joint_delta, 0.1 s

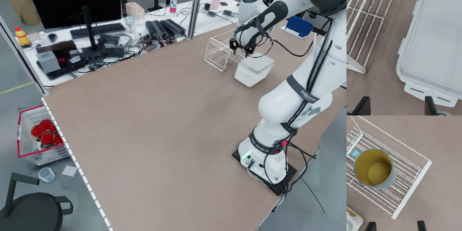R joints 8 3 26 -106 -1 125 -3, 538 -170 367, 24 15 -96, 59 -81 2, 49. L joints -21 -3 -16 -140 -38 149 64, 414 177 199, 5 -41 -91, -95 -31 9, 65. Camera -51 1148 750, 46 -47 -75, -64 -76 8

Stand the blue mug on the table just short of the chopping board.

R541644506661435450531499 L484468500464379480735505
